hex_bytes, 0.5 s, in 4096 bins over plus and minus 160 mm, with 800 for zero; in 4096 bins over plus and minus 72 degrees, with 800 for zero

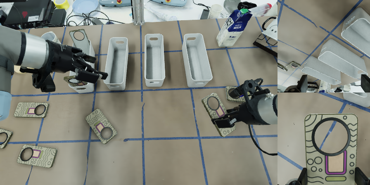R 285 579 155, -29 94 17, 85 17 49, 77. L -146 415 281, 60 76 25, -56 17 81, 88. Camera 693, -4 91 42, 100 5 0

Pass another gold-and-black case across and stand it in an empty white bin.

D704D988F96497055893769965D8E08FC750995002
